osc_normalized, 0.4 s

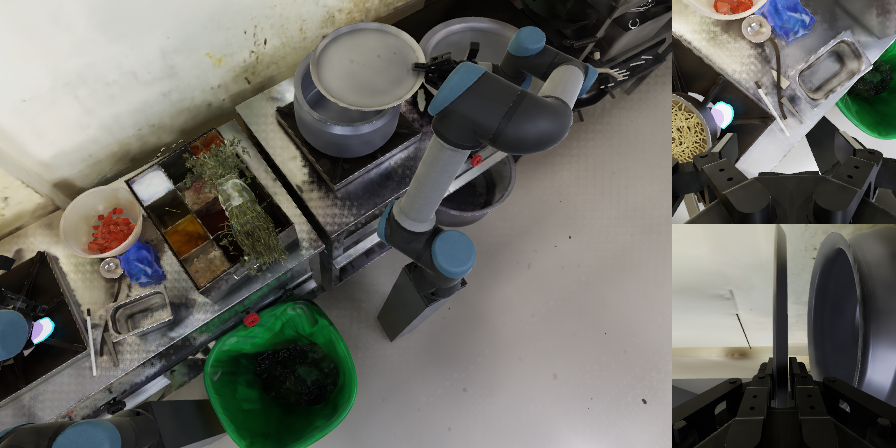R 487 -656 318, 60 80 -2, -1 -1 -100, 12. L 326 470 320, 1 -2 -100, -66 -75 1, 85. Camera -156 -51 1214, 34 -18 -92, -47 -88 0

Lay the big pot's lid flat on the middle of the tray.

[0.033, -0.150, -0.008, 0.000, 0.000, -0.044, 1.00, 0.000, 0.000, 0.000, 0.000, 0.000, 0.000, -1.00]
